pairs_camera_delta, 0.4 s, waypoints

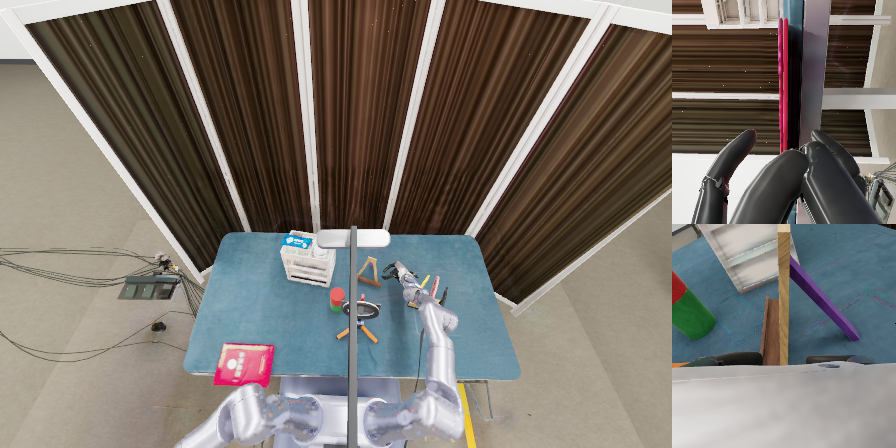R 225 237 1348, -87 15 48, 35 -50 79, 33, tips -14 96 115, -32 119 142, -31 74 86, -43 74 67, -58 71 57. L -350 661 1115, 4 -78 62, 0 62 78, 44, tips 22 92 123, 45 124 144, 34 77 77, 47 83 63, 62 81 51. Camera 1289, 0 -62 -79

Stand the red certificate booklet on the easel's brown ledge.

R: position x=+0 y=+0 z=+0 grip=+4 thumb thumb_x=+0 thumb_y=+0 thumb_z=-1 | L: position x=+2 y=-34 z=+27 rotation rx=+0.0 ry=+0.1 rz=-0.1 grip=-3 thumb thumb_x=+0 thumb_y=+0 thumb_z=+0
